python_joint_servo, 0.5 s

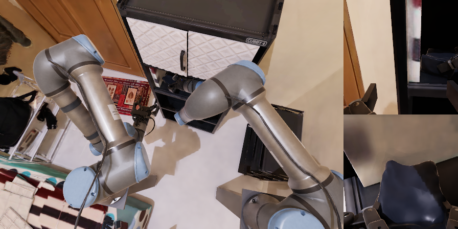R joints -47 -172 -83 36 102 -10, 634 178 622, 42 68 -61, 85 -53 0, 67. L joints -54 -167 -139 296 -53 -175, 479 285 664, 99 -3 -14, -3 -100 0, 88. Camera 87 -5 1618, 31 14 -94, 18 -98 -8
right.servo_j([-0.823, -2.998, -1.443, 0.633, 1.787, -0.182])
right.gripper.move(0.067)
left.servo_j([-0.938, -2.911, -2.420, 5.160, -0.924, -3.049])
left.gripper.move(0.088)

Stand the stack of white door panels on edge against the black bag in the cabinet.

right.servo_j([-0.822, -2.991, -1.439, 0.604, 1.792, -0.186])
right.gripper.move(0.034)
